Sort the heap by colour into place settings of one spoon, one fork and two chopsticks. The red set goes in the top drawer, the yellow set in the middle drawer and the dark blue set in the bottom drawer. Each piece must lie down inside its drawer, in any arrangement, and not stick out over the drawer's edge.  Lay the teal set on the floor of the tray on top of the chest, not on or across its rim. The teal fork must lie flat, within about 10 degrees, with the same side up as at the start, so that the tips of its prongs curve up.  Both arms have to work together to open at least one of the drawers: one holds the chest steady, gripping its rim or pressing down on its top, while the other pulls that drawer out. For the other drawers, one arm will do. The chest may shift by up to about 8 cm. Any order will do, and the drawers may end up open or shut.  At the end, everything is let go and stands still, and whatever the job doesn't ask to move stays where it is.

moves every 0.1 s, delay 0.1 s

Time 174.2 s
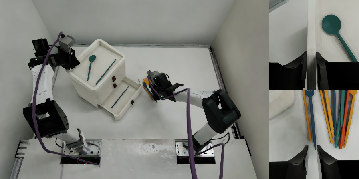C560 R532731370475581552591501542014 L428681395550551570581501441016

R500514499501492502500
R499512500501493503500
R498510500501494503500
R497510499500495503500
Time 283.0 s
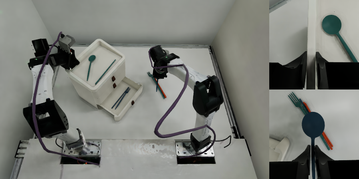C560 R535713395507587550599501483006 L428681396550551570581502441015

R504484497504502499495
R503485497504501499495
R502490498
R502497499
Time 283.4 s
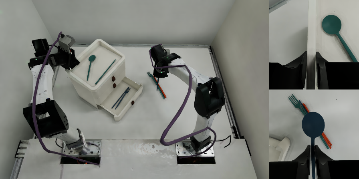C560 R536709395508585552598502482006 L428681396550551570581502441015

R501504499
R501506499
R501506499
R500506499
R500506499
R500506499
R500505499
R500505499
R500505499
R487507496499501502495
R474509492499501505495
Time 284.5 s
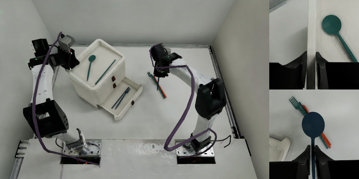C560 R536708395509584554598501482006 L428681396550551570581502441015

R461511489499502508495
R453512488500503510495
R456510491500504511495
R454508494501505512495
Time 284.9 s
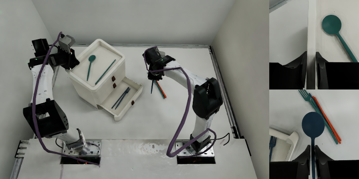C560 R526711390505585552598505482006 L428681396550551570581502441015

R453506495502505514495
R453503497502504514495
R449501497503504515495
R447500497503504516495
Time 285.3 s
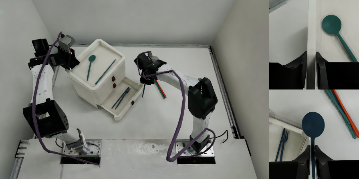C560 R515714386501586552597512479006 L428681396550551570581502441015

R447499498503504516495
R444497498503504516495
R443496498503504517495
R445495499503504517495
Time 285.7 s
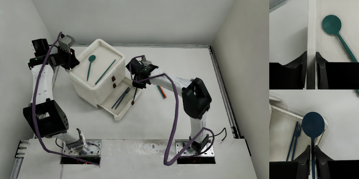C560 R503718382495585552595520476006 L428681396550551570581502441015

R450505497501503514495
R455511496500503511495
R465509499500502509495
R474512499499501506495
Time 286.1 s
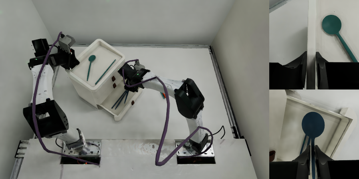C560 R492722379491585552593526474006 L428681396550551570581502441015

R481510501499500504495
R484510502499500503495
R485509502
R486507501499499503495
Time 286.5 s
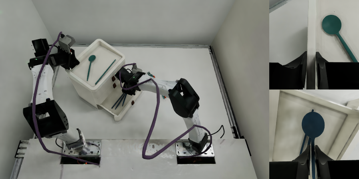C560 R490729378492586550593524473006 L428681396550551570581502441015

R486503502500499503495
R487502502500499503495
R487503502500499503495
R487502502500499503495
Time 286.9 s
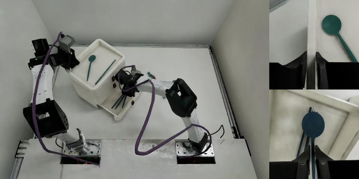C560 R489732377494587548594522473006 L428681396550551570581502441015

R486502503500499503495
R487501503500499503495
R487498504500500504514
R488495504501500504512
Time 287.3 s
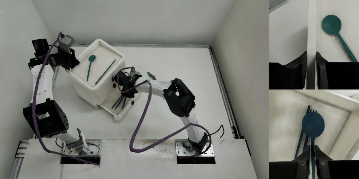C560 R489735376495588547594520473006 L428681396550551570581502441015

R487493505501500505511
R488493504501499505500
R488493504501499504500
R488493504501499504500
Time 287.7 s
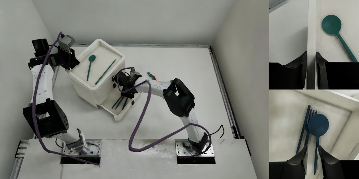C560 R489735376495588547594520473017 L428681396550551570581502441015

R489493504501499504500
R492496502500499503500
R496500500
R499501499
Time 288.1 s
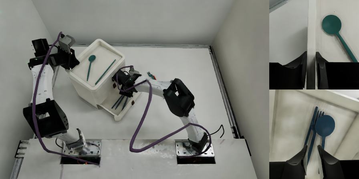C560 R486733377492587548593524473017 L428681395550551570581502441015

hold
hold
hold
R501485504502501503500
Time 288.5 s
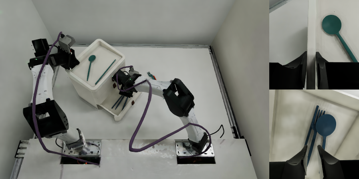C560 R486734377491588548593524474017 L428681395550551570581502441015

R502469507504502505500
R502451511507503509500
R503432515510503512500
R514426526511507513500
R525429535511510512500
R537453541510510507500
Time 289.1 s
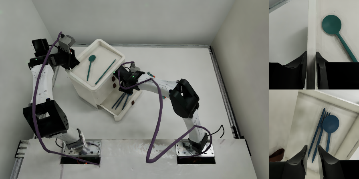C560 R486721380485583553591533474017 L428681395550551570581502441015

R542474541509508503500
R542487537509505500500
R531492522507502498500
R527494516512495496493
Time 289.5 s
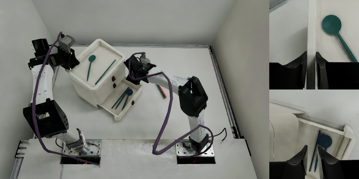C560 R497715392487579559586539467017 L428681395550551570581502441015

R525493515517489494493
R527496515521484492494
R527494520524483491500
R526490525526482492500
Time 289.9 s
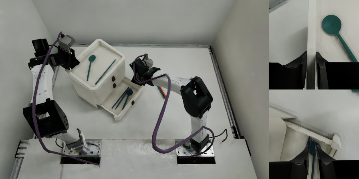C560 R503720393485575564591535480010 L428681395550551570581502441015

R525489526527481492500
R523487525528481492500
R521486524528480492500
R520486523528479493500
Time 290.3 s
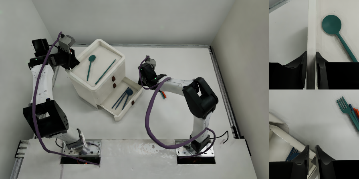C560 R511725397480565573596528501010 L428681395550551570581502441015

R519485523528479493500
R519484523528478493500
R518484522528478493500
R519489522526480494500
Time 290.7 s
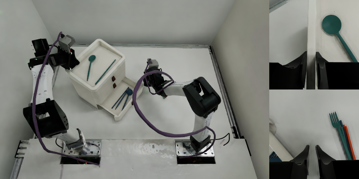C560 R519729400471553580596518523010 L428681395550551570581502441015

R520497520523483494500
R519504518519486495500
R515506512514488496500
R511503509511491497500
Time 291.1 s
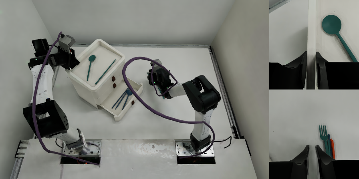C560 R526731406462541583592507538010 L428681395550551570581502441015

R509499507509493499500
R508499505507495500500
R510502503505497500500
R511505502504498499500
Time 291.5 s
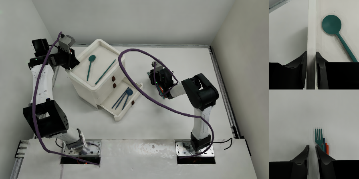C560 R528733408458537583590504544010 L428681395550551570581502441015

R511505501503498499500
R511506501503498499500
R511505500
R509503499
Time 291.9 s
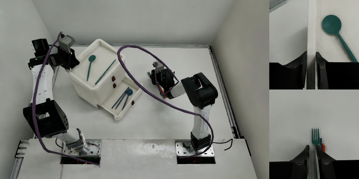C560 R529734410457536583590503544010 L428681395550551570581502441015

R507502498
R505501497
R505501497
R505501497
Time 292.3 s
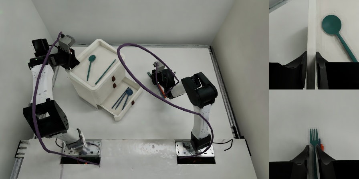C560 R530735410457535583589503545010 L428681395550551570581502441015

R506501497
R505501497
R504499499
R501498500
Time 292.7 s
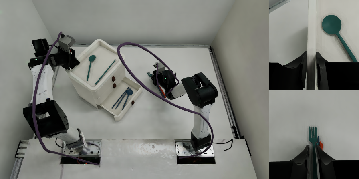C560 R531736409457535583589502545010 L428681395550551570581502441015

R500498501
hold
hold
hold
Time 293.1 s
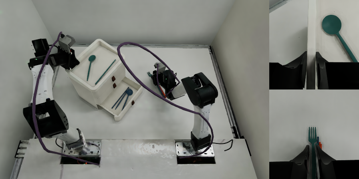C560 R531735409456534583589502546010 L428681395550551570581502441015

hold
R499501502
R498502505499500500500
R498502507
R497503510498499500500
R497504510
R497505508498499500500
R497507504
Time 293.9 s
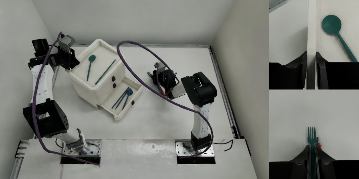C560 R532737410456535583589502546010 L428681395550551570581502441015

R498509502497499499500
R498508502
R498508502497500499500
R498508503
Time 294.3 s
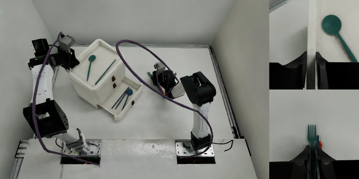C560 R532739410456537582588503547010 L428681395550551570581502441015

R498506503
R498503504
R498503504
R498503504
R498503504
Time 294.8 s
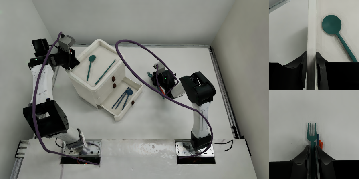C560 R532740410456537582588503547010 L428681395550551570581502441015

R499503503
R500503501
R501503499
R500503498
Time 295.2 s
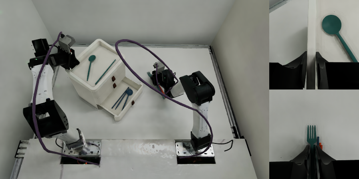C560 R531740411456538581588503547010 L428681395550551570581502441015

R500502498
R501502498
R501502498
R501502499
R500502498
R501502498
R500502498
R501504498
R501505498
R501505499
R501505499
R500505498499499500490
R500505498499500500490
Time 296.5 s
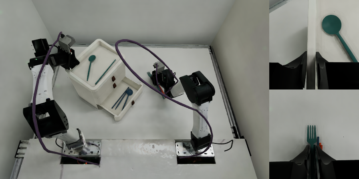C560 R531740411456538581588503547008 L428681395550551570581502441015

R500505498499500499494
R501505498499500499495
R501505499499500499495
R501496500500500500495
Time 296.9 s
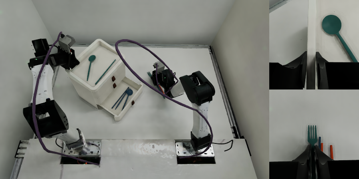C560 R531740411456538581588503547005 L428681395550551570581502441016

R500487500501500500495
R501474499501501500495
R501461497501502500495
R505446488501509500495
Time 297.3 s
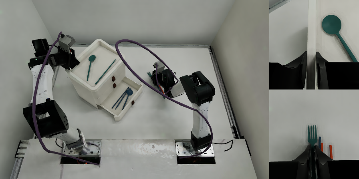C560 R531740411456539581588503547005 L428681395550551570581502441016

R508433483503517501495
R511424477506524502495
R511425472506527502495
R517433470505530502495
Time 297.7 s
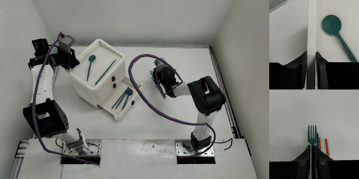C560 R532726405467541585593502536005 L428681395550551570581502441016

R523439469503533502495
R527444468502535501495
R528443468502535501495
R525443474504532502495
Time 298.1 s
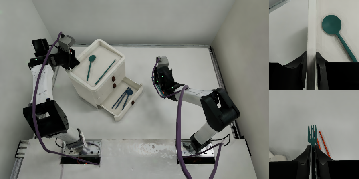C560 R534711396489542590599500512005 L428681395550551570581502441016

R522443479506529503495
R519456487506522503495
R515469492505515502495
R511476497506510502495
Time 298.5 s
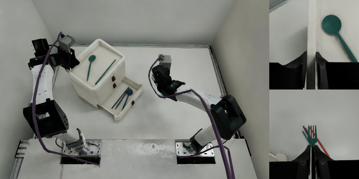C560 R537702391509543590600498490005 L428681395550551570581502441016

R507477500507507503495
R503474502508505505495
R501473503508504505495
R500474503508503505495
